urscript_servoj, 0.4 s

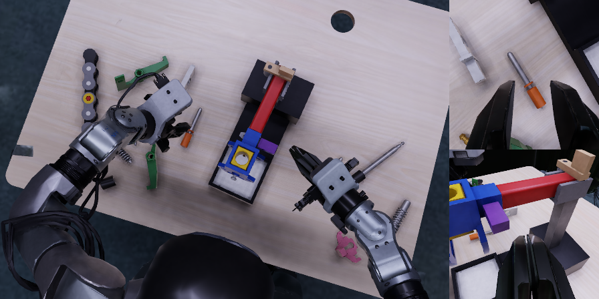R joints -31 -53 45 -1 41 -11 22, 286 -52 200, 50 82 -28, 86 -51 4, 0. L joints -32 50 -28 7 -39 43 -22, 298 155 91, 41 -43 -80, -60 -79 12, 27. Camera 112 11 1082, 16 5 -99, 32 -95 0
servoj([-0.5373, -0.9211, 0.7889, -0.0214, 0.7139, -0.1869, 0.3904]) # right
rq_move(255) # right
servoj([-0.5572, 0.8780, -0.4833, 0.1219, -0.6864, 0.7590, -0.3916]) # left
rq_move(170) # left

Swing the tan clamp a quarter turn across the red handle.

servoj([-0.5228, -0.9201, 0.7968, -0.0281, 0.7296, -0.1884, 0.4097]) # right
servoj([-0.6262, 0.6878, -0.3302, 0.2294, -0.6763, 0.9752, -0.1109]) # left
rq_move(172) # left
